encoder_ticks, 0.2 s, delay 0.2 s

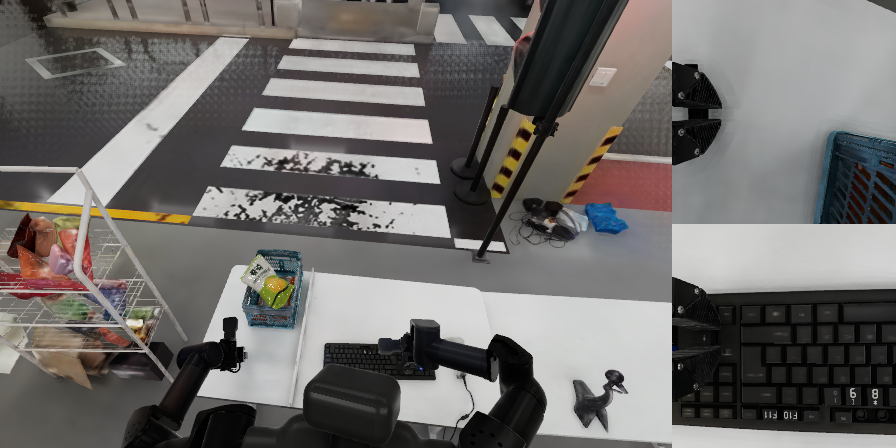R joints -69 -44 104 -97 -15 49 39, 411 -229 35, 4 1 -100, 100 4 4, 15. L joints -5 49 -13 -89 79 53 32, 406 419 21, 35 6 -94, 19 -98 0, 9. Camera -101 31 1332, 69 3 -72, 6 -100 2
1266,1551,3232,945,1877,2611,2492,15,1987,2603,1896,1038,2943,2656,2414,9

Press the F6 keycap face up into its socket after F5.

1266,1547,3232,942,1877,2610,2492,1,1987,2603,1896,1038,2943,2656,2414,0
